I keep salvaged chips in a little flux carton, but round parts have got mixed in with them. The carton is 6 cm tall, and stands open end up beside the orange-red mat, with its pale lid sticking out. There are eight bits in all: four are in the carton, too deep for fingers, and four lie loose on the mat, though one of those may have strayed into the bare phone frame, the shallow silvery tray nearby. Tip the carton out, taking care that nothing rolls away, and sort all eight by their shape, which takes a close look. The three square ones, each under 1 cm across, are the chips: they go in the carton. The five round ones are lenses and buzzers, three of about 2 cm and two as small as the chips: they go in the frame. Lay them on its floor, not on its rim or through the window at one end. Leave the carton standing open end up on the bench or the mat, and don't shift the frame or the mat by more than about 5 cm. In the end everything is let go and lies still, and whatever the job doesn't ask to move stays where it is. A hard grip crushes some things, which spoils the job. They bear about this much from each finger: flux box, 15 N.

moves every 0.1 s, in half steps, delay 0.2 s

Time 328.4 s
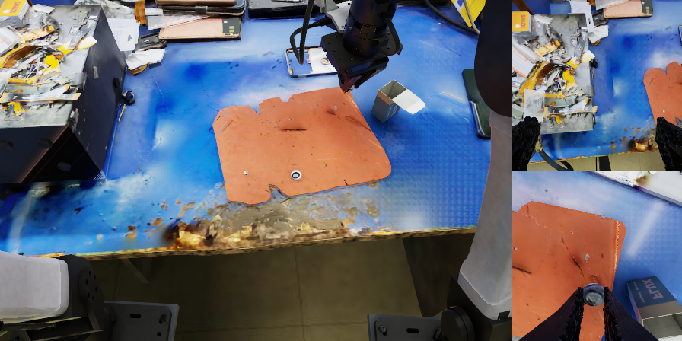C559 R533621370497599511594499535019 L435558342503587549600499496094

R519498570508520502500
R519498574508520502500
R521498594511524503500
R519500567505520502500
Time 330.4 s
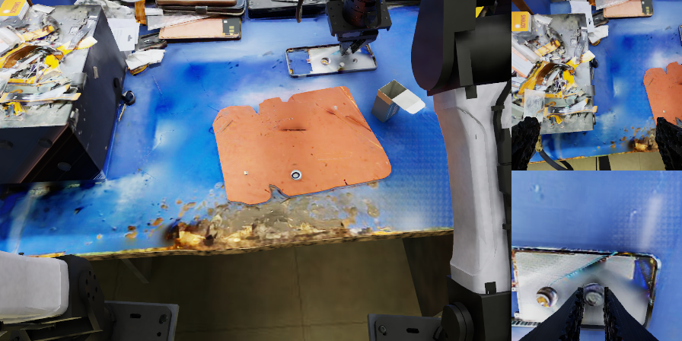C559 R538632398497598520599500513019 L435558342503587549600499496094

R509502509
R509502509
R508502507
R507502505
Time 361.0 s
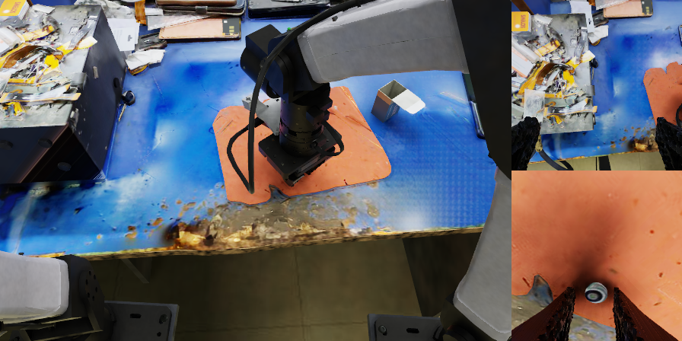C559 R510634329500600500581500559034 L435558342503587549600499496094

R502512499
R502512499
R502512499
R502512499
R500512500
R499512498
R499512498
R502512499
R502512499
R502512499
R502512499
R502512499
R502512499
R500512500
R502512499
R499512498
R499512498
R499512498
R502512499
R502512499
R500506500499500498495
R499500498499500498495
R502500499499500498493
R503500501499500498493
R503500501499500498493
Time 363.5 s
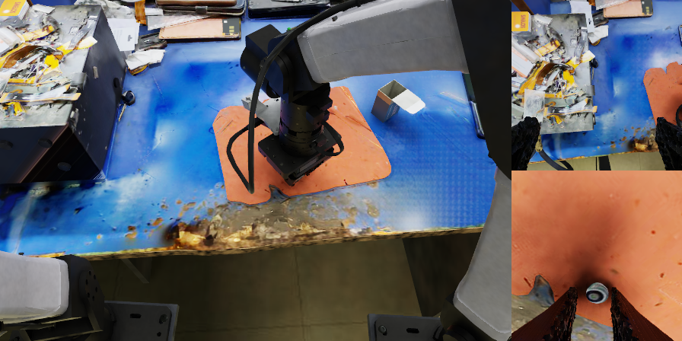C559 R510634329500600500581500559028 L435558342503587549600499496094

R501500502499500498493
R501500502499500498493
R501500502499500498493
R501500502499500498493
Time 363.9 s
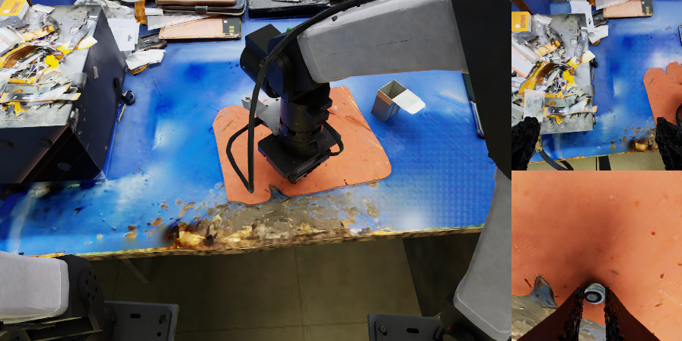C559 R510634329500600500581500559018 L435558342503587549600499496094

R501500502499500498493
R504454511500502500495
R507406521502506499495
R515410547503510501506
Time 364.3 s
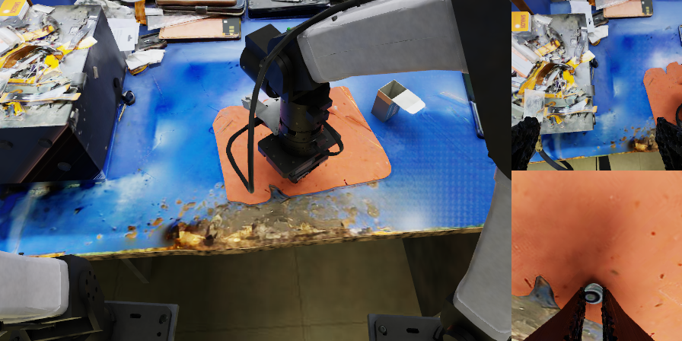C559 R510634329500600500581500559016 L435558342503587549600499496094

R528432567505516502500
R536464544501514497500
R536484544500512496500
R532492553500512496500
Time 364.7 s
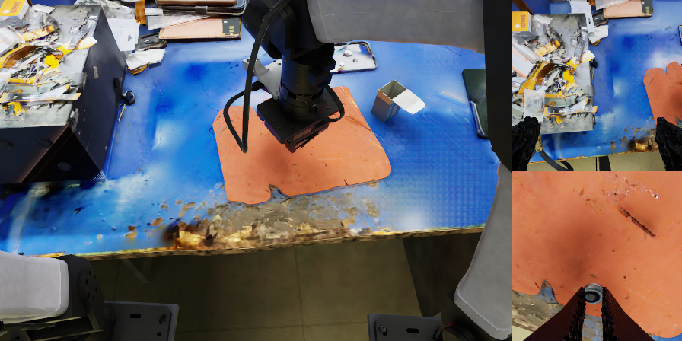C559 R511624340496600505585500552016 L435558342503587549600499496094

R534488568503514498500
R539484581506516499500
R537484582506516499500
R532486578506514499500
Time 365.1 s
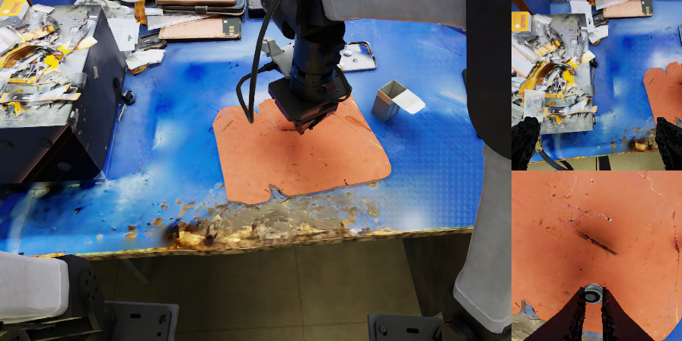C559 R515625350497600506589500545016 L435558342503587549600499496094

R534488577506514499500
R536486576506516499500
R534486577506516499500
R535486579506518499500
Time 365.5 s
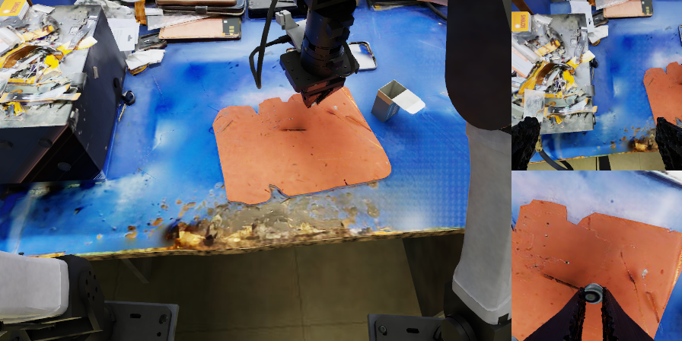C559 R519625365495599511593500536016 L435558342503587549600499496094

R537488578505520497500
R537488573505520497500
R538488572503522498500
R539488574503522498500
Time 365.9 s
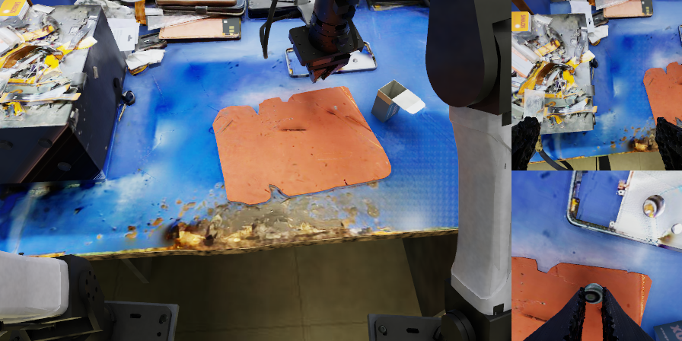C559 R522625379495599516596500528016 L435558342503587549600499496094

R538488572503522498500
R540490571503524498500
R541492564502524499500
R539490556501522497500
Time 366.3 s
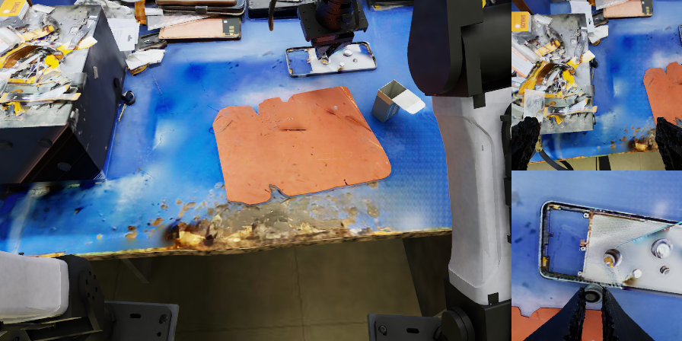C559 R525625392495598521598501520016 L435558342503587549600499496094

R535492538498518497500
R527506512495512496500
R521516493495508496500
R518522487495506496500
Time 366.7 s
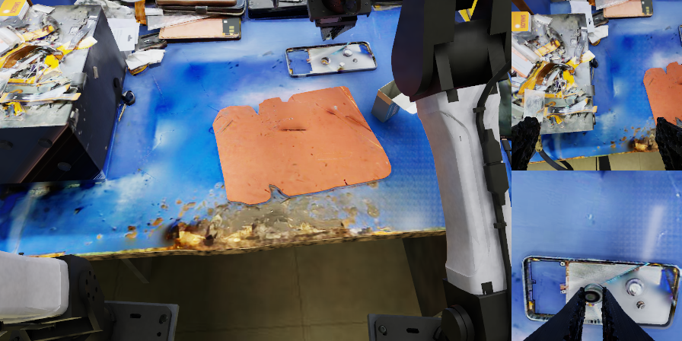C559 R528625402495597524599502512016 L435558342503587549600499496094

R516522491497506495500
R512500509505506497500
R510494517511504499500
R511500515508504498500
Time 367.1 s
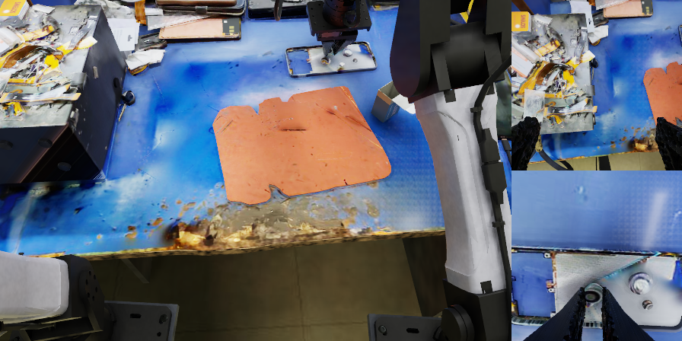C559 R529632398497598517599501511016 L435558342503587549600499496094

R511502512508504498500
R511496515508504498500
R511496512508504498500
R510494510506504499500
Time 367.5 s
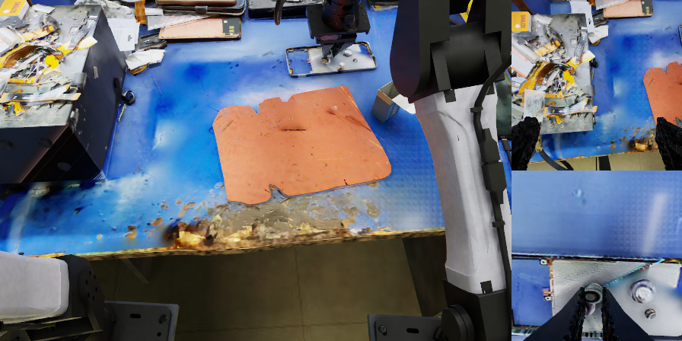C559 R529633398497598518599501511016 L435558342503587549600499496094

R510494510506504499500
R512494509505504497500
R512494509505504497500
R512494509505504497500
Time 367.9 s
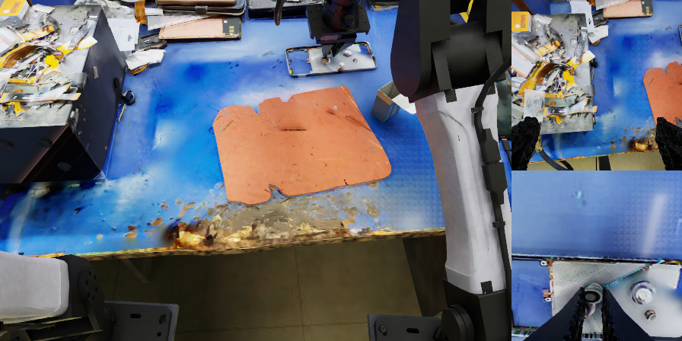C559 R529633399497598520599501511016 L435558342503587549600499496094

R512494509505504497500
R512494509505504497500
R509474511505502497500
R507454512
R506458510
R506468506
R509498491
R508508489
R508514489
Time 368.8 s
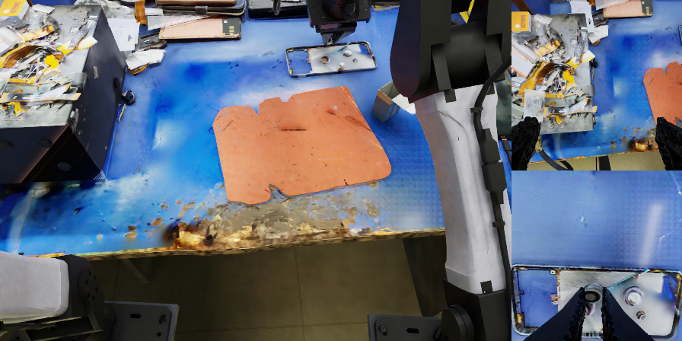C559 R529629402497597524599500511016 L435558342503587549600499496094

R507520487
R506520490
R504514500
R503504505
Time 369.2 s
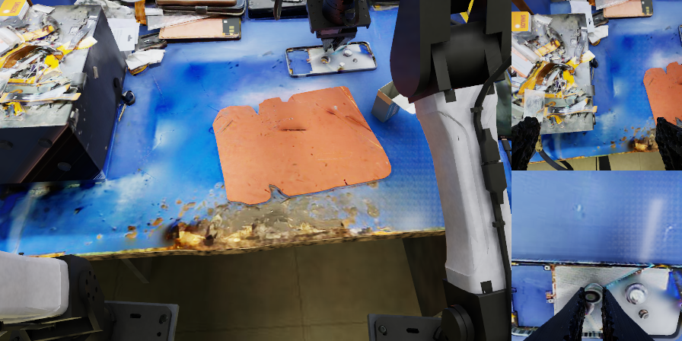C559 R530632399498598520599500511016 L435558342503587549600499496094

R503500505
R503498505
R503496505
R503494505
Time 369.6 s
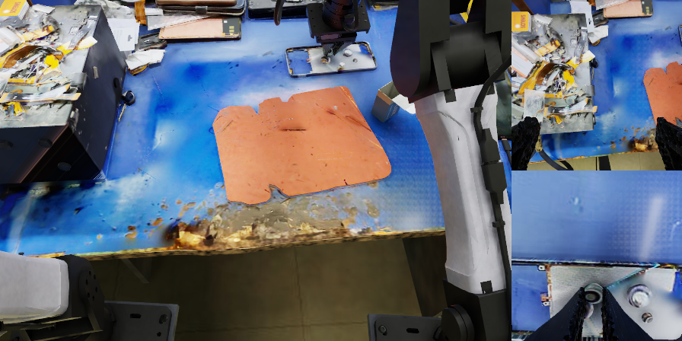C559 R530633399498598520599500511016 L435558342503587549600499496094

R503494505
R503494505
R503494505
R503494505
R503494505
R503494505
R503494505
R502494503
R502494503
R502494503
R500494504
R500494504
R500494504
R500494504
R500496504
R500494504
R500494504
R500494504
R500494504
R500496504
R500494504503498501514
R500496504503498501508
R500496504
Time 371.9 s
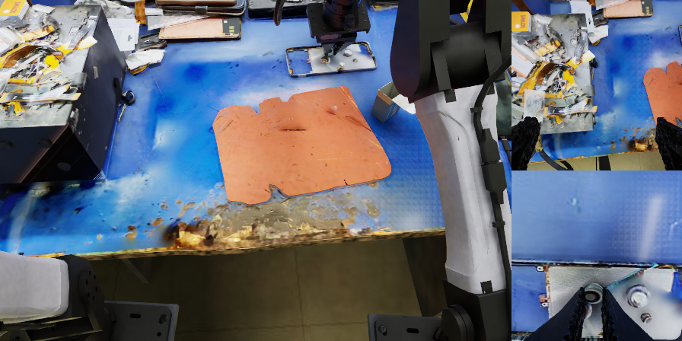C559 R530633400498598520599500510020 L435558342503587549600499496094

R501496502
R501496502
hold
hold
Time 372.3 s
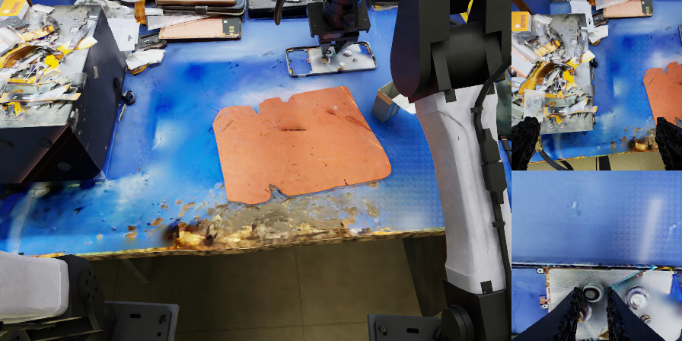C559 R530633400498598521599500510024 L435558342503587549600499496094

R500450500
R500404500
R498390469
R503414423490498499500
R506444380479498496500
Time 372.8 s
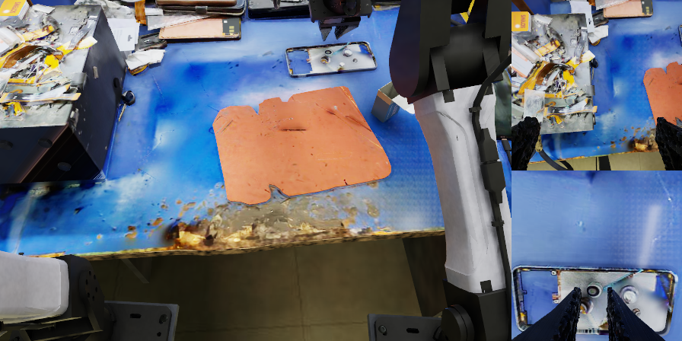C559 R529620405496595530599501510024 L435558342503587549600499496094

R498422386490498499500
R492396399
R487388404
R483416434
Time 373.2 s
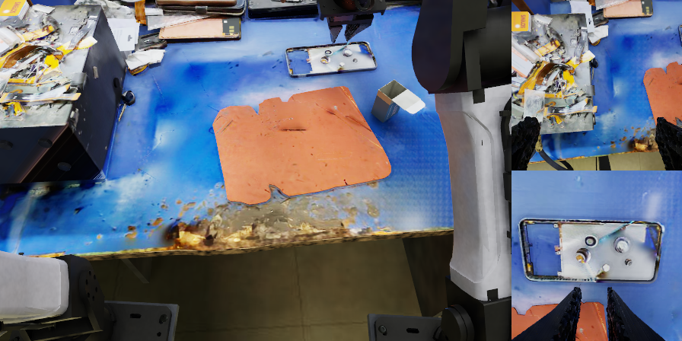C559 R532615388499598519600500509024 L435558342503587549600499496094

R485452458
R492482473
R494496473494500497500
R496496472494500497500
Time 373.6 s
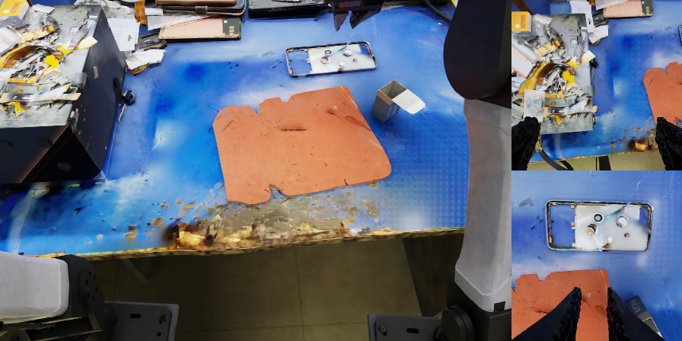C559 R531605383497597524600500510024 L435558342503587549600499496094

R494496473495498498500
R494496473493498499500
R493494474493498499500
R493492474495498498500
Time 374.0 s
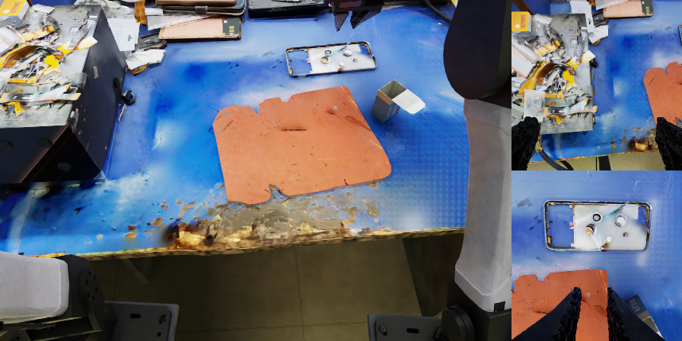C559 R531605383498597524600500509024 L435558342503587549600499496094

R492492477
R492492477
R492492477
R492492477
R493492476495498498500
R493492476495498498500
R492492477
R492492477
R492492477
R492492477
R492492477
R492492477
R492492477
R493492479
R495492480
R498492480
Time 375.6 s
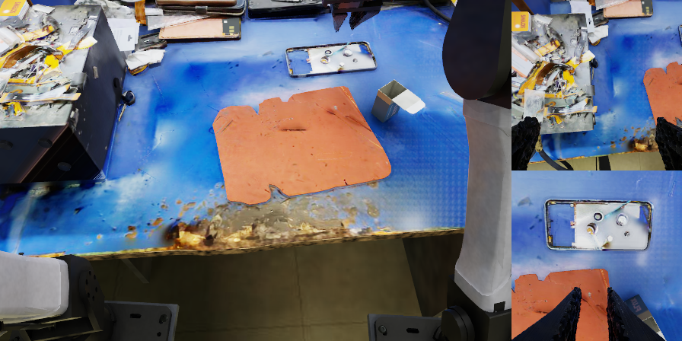C559 R530605383498597524600500509024 L435558342503587549600499496094

R498492480
R498492480496498500540
R498492480496498500540
R498492480496498500540
R498492480496498500531
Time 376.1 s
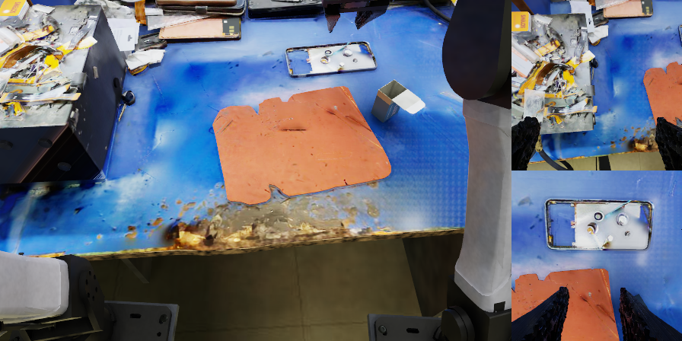C559 R530605383498597524600500509063 L435558342503587549600499496094

R498492480496498500520
R496492481497498499505
R497490486
R495488491
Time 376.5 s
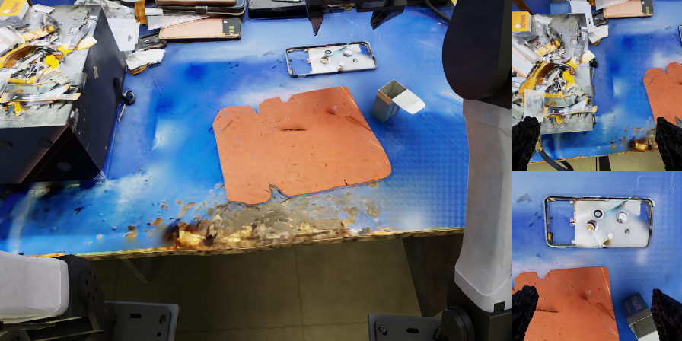C559 R530606381499598522600499509093 L435558342503587549600499496094

R495486496
R498486497
R498486497
R496486497
R496486497
R496488497
R496486497
R496486497
R496486497
R496486497
R496488497
R496488497
R499492498
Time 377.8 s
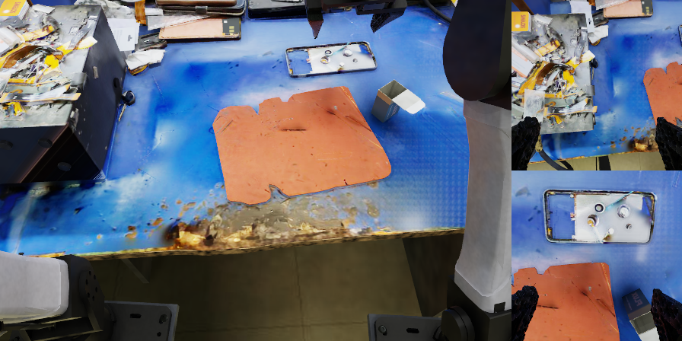C559 R530605381498598522600499510093 L435558342503587549600499496094

hold
hold
hold
hold
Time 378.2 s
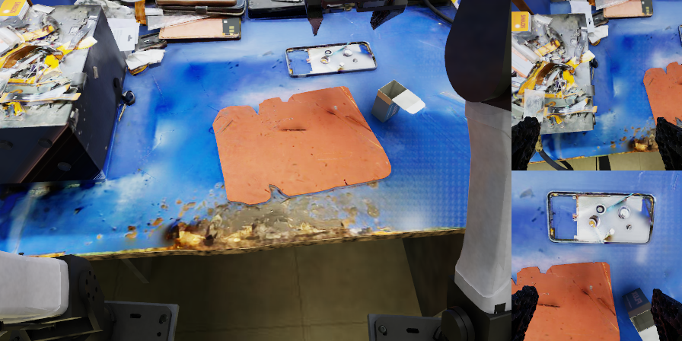C559 R530604380498597522600500510093 L435558342503587549600499496094

hold
hold
hold
hold
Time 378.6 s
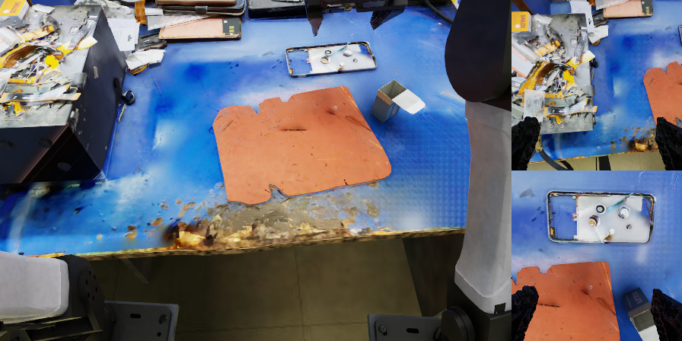C559 R530604380498597522600500510093 L435558342503587549600499496094

hold
hold
hold
hold
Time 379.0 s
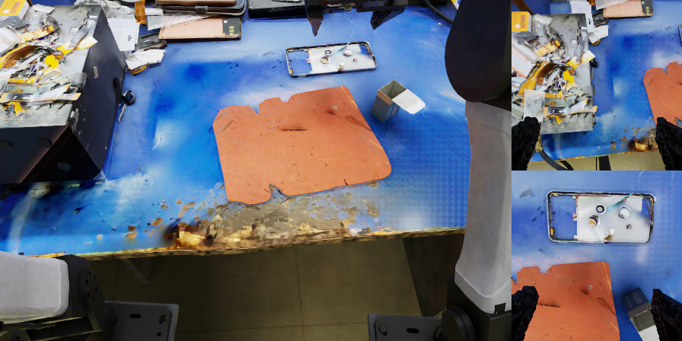C559 R530604380498597522600500510093 L435558342503587549600499496094

hold
hold
hold
hold
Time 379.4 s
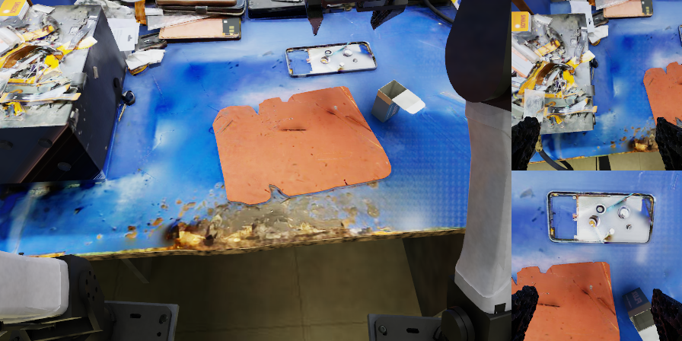C559 R530604380498597522600500510093 L435558342503587549600499496094

done
